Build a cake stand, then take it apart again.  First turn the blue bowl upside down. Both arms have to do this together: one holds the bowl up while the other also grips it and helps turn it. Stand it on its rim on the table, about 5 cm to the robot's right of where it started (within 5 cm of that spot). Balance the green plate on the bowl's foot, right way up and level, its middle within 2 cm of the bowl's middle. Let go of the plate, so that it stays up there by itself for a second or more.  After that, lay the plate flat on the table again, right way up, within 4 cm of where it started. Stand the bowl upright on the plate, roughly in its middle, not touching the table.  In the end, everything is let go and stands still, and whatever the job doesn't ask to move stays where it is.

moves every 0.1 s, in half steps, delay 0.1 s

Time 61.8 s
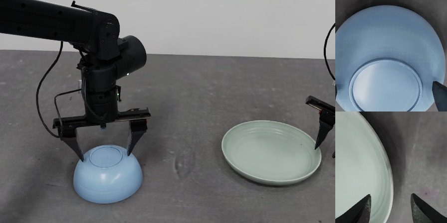C534 R575639421467594508589534470034 L469638414498600499598502519080

R504476500 L500504502
R502476500 L500504500498502500487
R504474500 L498502500498502500487
R504474500 L498502502500502502493
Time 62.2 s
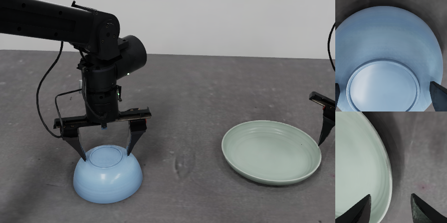C534 R576637421467594508589534470034 L470638415499600499598501519070

R502478500 L498506498
R500484500 L498504498498502502490
R500488502 L496504498498500502490
R500488502 L496506498498500502494
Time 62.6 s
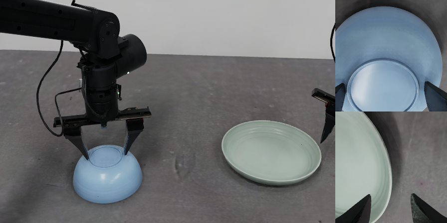C534 R577636421467594508589534470034 L470637415498600499598502519064

R498488502 L498508498
R498488502 L498508498
R500488504 L498508498
R500488502 L498508498498502500485
R498488502 L498508498
